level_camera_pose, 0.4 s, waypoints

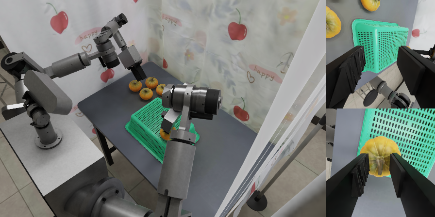R 27 890 640, -18 98 11, 50 -1 86, 31. L -117 850 939, 48 71 -50, 49 -70 -52, 46. Camera 1065, 0 76 65, 100 0 0
R507722410482598511550499586031 L471712485548571450549430448046

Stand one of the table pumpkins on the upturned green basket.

R506711410482598511550500587046 L471713485549571450549430448046
